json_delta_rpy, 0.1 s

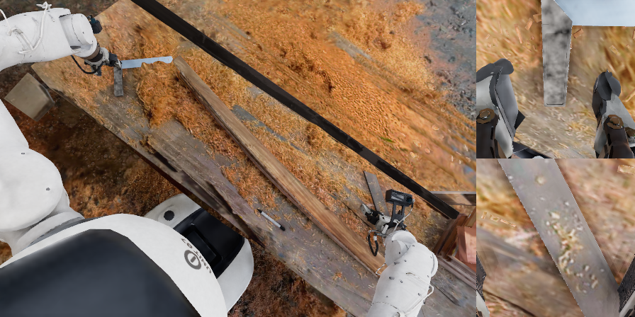R 594 -321 11, 47 30 -83, 54 -84 0, 116. L 233 697 72, 8 12 -99, 83 -56 0, 61. Camera 232 10 959, 13 14 -98, 74 -67 0

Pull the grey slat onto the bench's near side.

{"right": {"grip": 0.97}}
